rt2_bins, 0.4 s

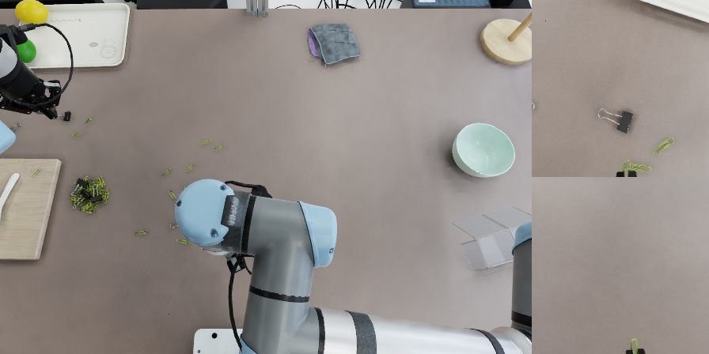R 287 59 86, 0 -1 -100, -91 -41 1, 7. L 597 483 84, 0 0 -100, 33 -94 0, 7. Camera 181 -11 785, 34 -1 -94, -1 -100 1

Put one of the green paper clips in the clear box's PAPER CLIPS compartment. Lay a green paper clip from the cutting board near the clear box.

0 120 56 130 128 128 170 236 100 42 126 128 128 125 236
